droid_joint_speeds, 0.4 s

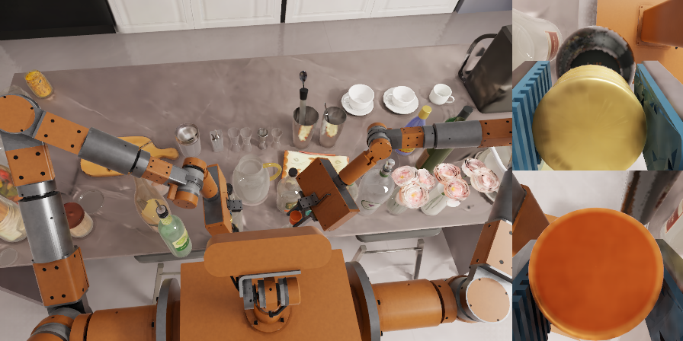R joints 12 56 -17 -116 119 43 -40, 264 -111 311, -19 60 -78, 96 29 0, 30. L joints -40 86 22 -124 -116 47 -17, 287 69 291, 0 -16 -99, -100 -5 1, 30. Camera -100 28 1202, 50 -5 -86, -9 -100 0

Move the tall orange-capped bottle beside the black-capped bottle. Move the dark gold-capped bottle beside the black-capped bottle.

[-0.01, 0.01, 0.00, 0.02, 0.00, 0.00, 0.00, 1.00, 0.27, 0.39, -0.14, 0.81, -0.19, 0.33, 0.61, 1.00]
